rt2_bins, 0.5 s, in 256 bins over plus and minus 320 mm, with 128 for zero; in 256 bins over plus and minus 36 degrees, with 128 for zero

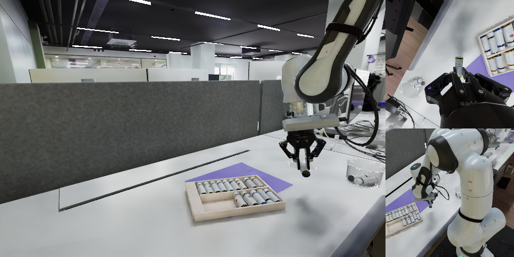R 423 -131 109, -13 -8 -99, 79 59 -15, 22. Camera 146 504 383, 80 -55 -23, -57 -82 -3

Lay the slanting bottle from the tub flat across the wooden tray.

0 149 181 125 142 117 181 255
